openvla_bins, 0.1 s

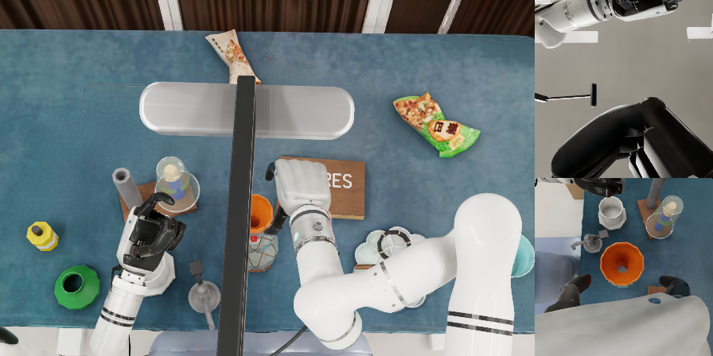R 4 45 1024, -48 36 80, 0 -91 41, 88, tips -2 79 138, -11 156 146, -18 70 92, -34 75 80, -51 77 69. L -153 63 964, 50 -37 -78, -2 -91 41, 41, tips -1 94 123, 16 130 147, 20 69 88, 37 74 78, 53 77 69. Camera 1209, 0 -42 -91

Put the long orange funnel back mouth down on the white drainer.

126 129 128 128 127 128 208 128 128 128 128 128 128 128 128 128 128 128 128 128 128 128 128 128 128 128 128 128 110 128 128 128 128 128 128 128 128 128 128 128 128 128 128 128
